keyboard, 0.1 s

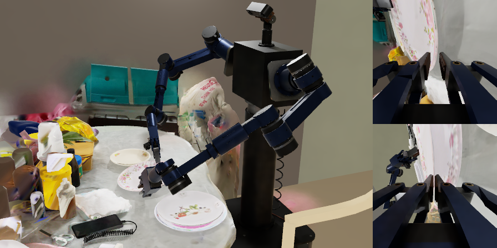R -125 801 1722, 16 40 -90, 5 91 41, 2. L -174 816 1492, -32 64 69, 23 76 -60, 17. Camera 851, 0 34 94, 100 0 0

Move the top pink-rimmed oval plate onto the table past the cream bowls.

R> x2 L> f1 w1 z2
